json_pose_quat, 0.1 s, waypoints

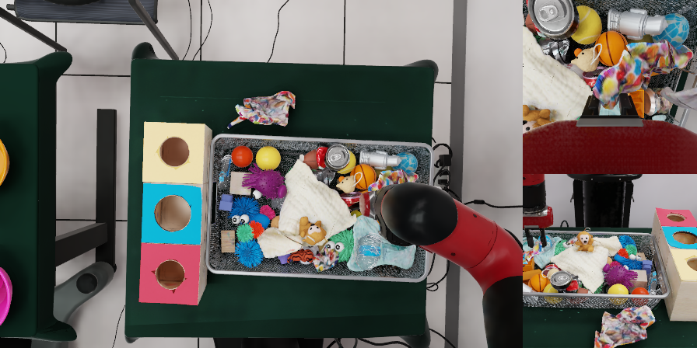R 596 -222 147, -1 1 -100, 0 -100 -1, 22. Camera 675 33 1031, -1 -1 -100, -3 -100 1
{"arm": {"position": [0.596, -0.222, 0.147], "rotation": [0.003, -1.000, 0.001, 0.007], "gripper": 0.022}}

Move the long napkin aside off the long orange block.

{"arm": {"position": [0.610, -0.217, 0.155], "rotation": [0.001, -1.000, 0.002, 0.002], "gripper": 0.000}}
